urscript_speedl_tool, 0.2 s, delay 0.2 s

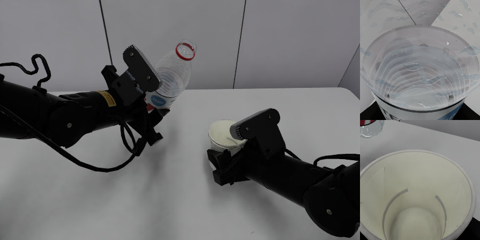R 87 348 327, -45 44 78, 86 0 50, 56. L -52 281 397, 48 42 77, 56 52 -64, 56. Camera 446, 0 64 77, 100 0 0

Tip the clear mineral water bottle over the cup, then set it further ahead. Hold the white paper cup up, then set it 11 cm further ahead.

speedl(in_tool([0.052, 0.209, 0.141, -0.38, 0.00, 0.21]), a=5) # right
rq_move(115) # right
speedl(in_tool([-0.130, -0.058, -0.054, 0.16, -0.13, -0.86]), a=5) # left
rq_move(118) # left
